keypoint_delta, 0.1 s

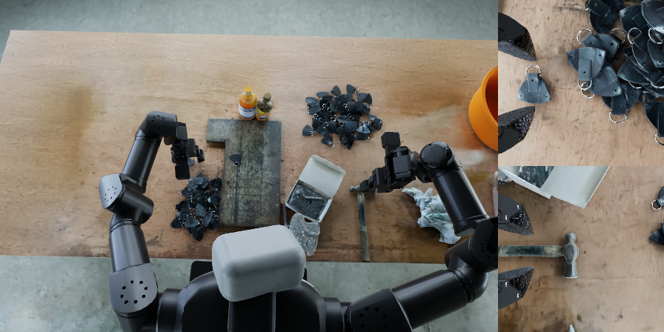R 437 1141 317, 0 100 -1, 100 0 -3, 43. L -220 1264 468, 0 100 1, -99 0 -10, 63. Camera 1271, 1 94 34, 100 -1 0

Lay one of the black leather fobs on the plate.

R500500500496500500505500500 L500500500506501501493501499
